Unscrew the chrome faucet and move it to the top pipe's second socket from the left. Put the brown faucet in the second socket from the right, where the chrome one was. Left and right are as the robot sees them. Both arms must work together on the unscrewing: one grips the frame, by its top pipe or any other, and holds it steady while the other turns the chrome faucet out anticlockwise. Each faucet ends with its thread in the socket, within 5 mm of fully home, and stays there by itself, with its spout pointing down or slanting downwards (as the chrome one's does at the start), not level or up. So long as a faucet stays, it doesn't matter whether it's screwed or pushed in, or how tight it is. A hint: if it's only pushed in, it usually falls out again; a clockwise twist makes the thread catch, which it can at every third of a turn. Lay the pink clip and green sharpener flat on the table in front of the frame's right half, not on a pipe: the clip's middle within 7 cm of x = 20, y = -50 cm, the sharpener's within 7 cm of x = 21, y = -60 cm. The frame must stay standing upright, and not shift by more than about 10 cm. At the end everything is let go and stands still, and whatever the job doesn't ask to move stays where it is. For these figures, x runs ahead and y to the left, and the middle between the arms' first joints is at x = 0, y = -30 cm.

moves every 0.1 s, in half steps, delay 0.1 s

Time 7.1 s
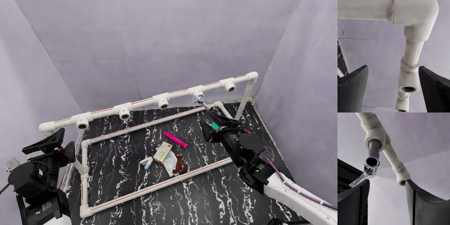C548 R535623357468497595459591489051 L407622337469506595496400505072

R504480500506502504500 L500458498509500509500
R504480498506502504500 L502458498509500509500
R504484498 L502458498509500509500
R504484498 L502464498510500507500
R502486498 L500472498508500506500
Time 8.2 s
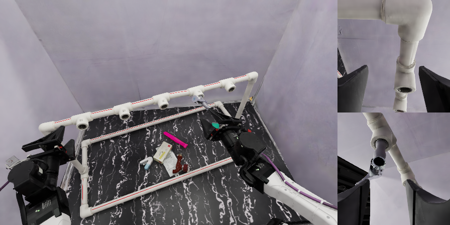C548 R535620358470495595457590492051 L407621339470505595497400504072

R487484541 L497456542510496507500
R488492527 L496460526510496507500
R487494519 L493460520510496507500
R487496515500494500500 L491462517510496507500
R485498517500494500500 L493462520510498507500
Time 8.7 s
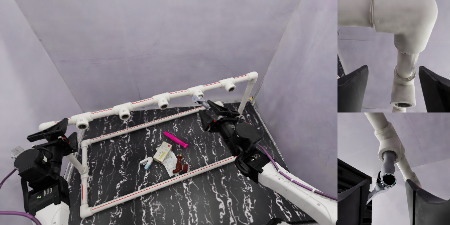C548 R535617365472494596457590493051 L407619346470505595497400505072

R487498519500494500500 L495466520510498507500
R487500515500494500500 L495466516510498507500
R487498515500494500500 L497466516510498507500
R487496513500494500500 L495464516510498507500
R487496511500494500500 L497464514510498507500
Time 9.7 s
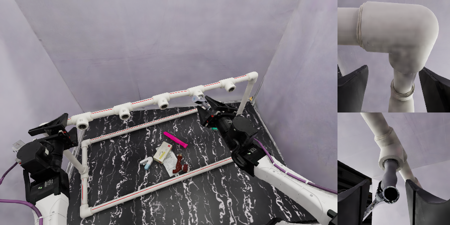C548 R533616369472494596457590493051 L406619351469505595497400504072

R492504502 L500470500508500504500
R492504502 L500470500508500504500
R492504502 L500472500508500504500
R492504502 L500472500508498504500
R492504502 L500472500508498504500
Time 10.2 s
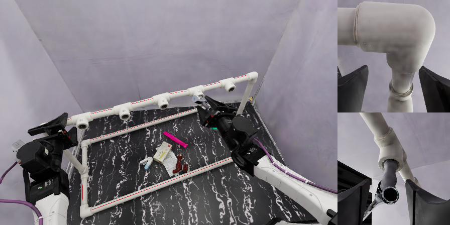C548 R533616369472494596457590493051 L406618351469504595497400504072

R492504502 L500472500508500504500
R494502500 L500472500508500504500
L500472500508500504500
L500472500508500504500
L500472500508500504500
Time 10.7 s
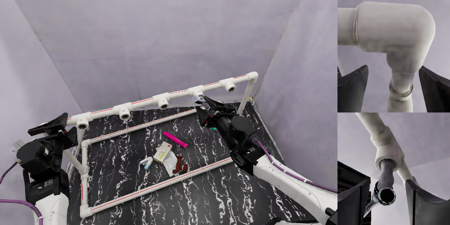C548 R532617369470495595457590491051 L406618351469504595497400504072

L500472500508500504500
L500472500508500504500
L500472500508500504500
L500474500508500504500
L500482500506500504500
L500492500
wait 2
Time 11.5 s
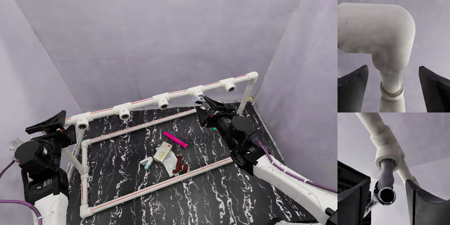C548 R532617369470495595457590491051 L406615351469500595499400500072

hold
hold
R500500500500500500460 L500502500498500500460
R500500500500500500460 L500502500498500500460
R500500500500500500460 L500502500498500500460
R500504500500500498481 L500502500498500500465
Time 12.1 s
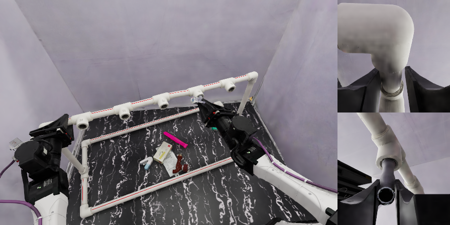C548 R532616369469494595456590491020 L406615351469500595499400500032

R500504500500500498481 L500498500500500500470
R500502500502502498482 L500492498502500500475
L500492498502500498476
L500492500502500498476
L502504500
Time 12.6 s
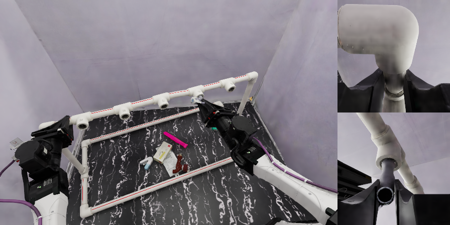C548 R532616369469494595456590491020 L406616351469502595501400502025

L502514500
R502502500515504455490 L500514498
R502502500529508412490 L500514498
R502502500540510374490 L500514498
R502502498545512354490 L502514500
R502500496547512345490 L502514500
R504500494550512341490 L502514498
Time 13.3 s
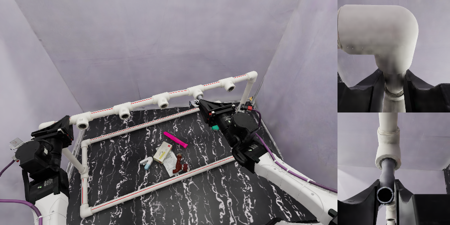C548 R532617370470494595516598512019 L405616351468500595502400501025

R507500490538510376490 L502514498
R511500487525508415490 L502514498
R513500477517506445490 L502514498
R516500467511506459490 L502514498
R524502441508506468490 L502514498
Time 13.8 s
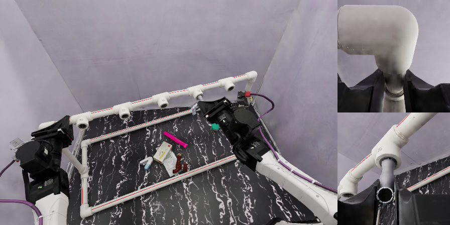C548 R532617369468494595564572526019 L405616351468500595502400501024

R529504418506504474490 L502514498
R529504422505504484490 L502514498
R502496428506504492490 L502514498
R472494438506506496490 L502514498
R451506445502504498490 L500514498
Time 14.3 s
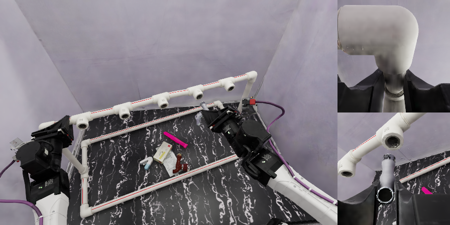C548 R532617356467494594571564529019 L405616351468499595502400499025

R441508452502506498490 L500514498496500494490
R444504467504510500490 L502514498496500494490
R439504474504512502490 L502514498496500494490
R431496478506512504490 L502514498496500494490
R431482476508512508490 L500514498496500494490
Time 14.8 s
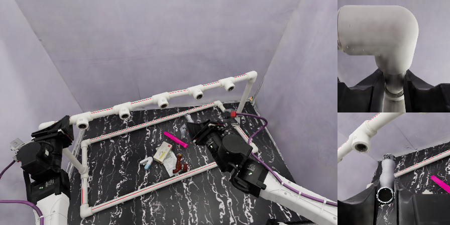C548 R517622347464497593573561530019 L405616351468498595502400498024

R433462476511512513490 L500514498494500494490
R433450474513510515490 L502514500494500494490
R433450474511510517490 L502514500494500494490
R433454474509510515490 L500514498494500494490
R429460474509510515490 L500514498494500494490
